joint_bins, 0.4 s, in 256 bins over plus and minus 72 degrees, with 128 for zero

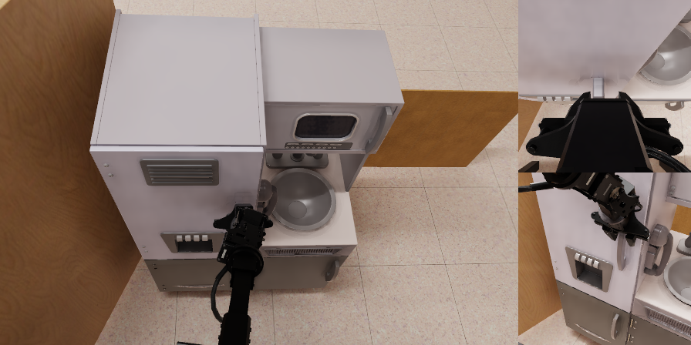R joints -9 -1 41 13 22 -20, 318 -37 97, 51 0 -86, -1 -100 0, 30. Camera 1 0 813, 50 -9 -86, -5 -100 7

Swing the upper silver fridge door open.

129 126 130 125 128 133 0
